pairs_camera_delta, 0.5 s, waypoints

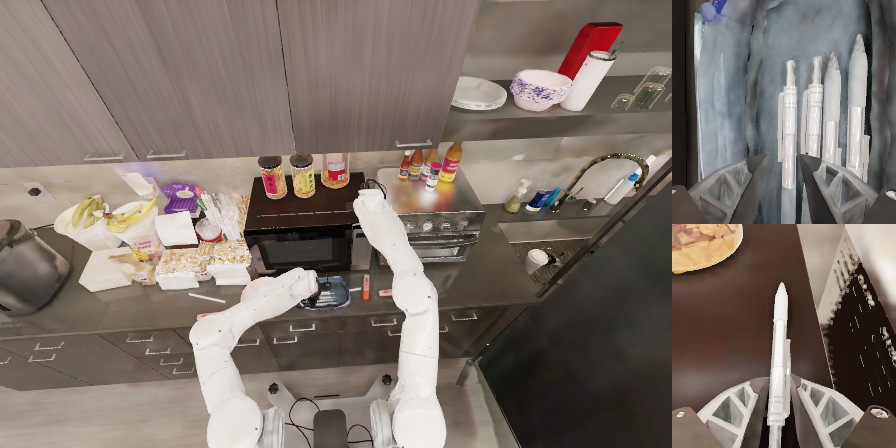R 108 -74 1175, -1 -5 100, 100 -2 1, 13. L -78 294 1218, 15 35 92, 7 93 -37, 22. Camera 1129, -1 -67 -74

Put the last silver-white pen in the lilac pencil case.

R: position x=-10 y=-26 z=-97 rotation rx=+0.0 ry=-10.1 rz=-11.3 grip=-13 | L: position x=-66 y=-25 z=-55 rotation rx=-5.2 ry=-0.6 rz=-12.9 grip=+5
